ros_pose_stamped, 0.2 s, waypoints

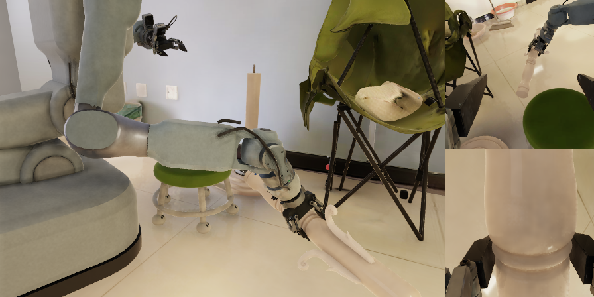R 345 -581 142, 55 -22 -81, 77 -25 59, 60. L 366 100 583, -2 -96 -29, -97 8 -21, 84. Camera -324 -976 591, 62 72 -29, 76 -65 1
right_pose: {position: {x: 0.3453, y: -0.5814, z: 0.1415}, orientation: {x: 0.773, y: 0.552, z: 0.169, w: 0.262}}
right_gripper: {position: 0.0598}
left_pose: {position: {x: 0.3659, y: 0.0999, z: 0.5828}, orientation: {x: 0.497, y: -0.631, z: 0.462, w: 0.377}}
left_gripper: {position: 0.0840}

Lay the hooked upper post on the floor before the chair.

right_pose: {position: {x: 0.3426, y: -0.5814, z: 0.1109}, orientation: {x: 0.772, y: 0.557, z: 0.159, w: 0.261}}
right_gripper: {position: 0.0195}
left_pose: {position: {x: 0.3659, y: 0.0999, z: 0.5829}, orientation: {x: 0.497, y: -0.631, z: 0.462, w: 0.377}}
left_gripper: {position: 0.0836}
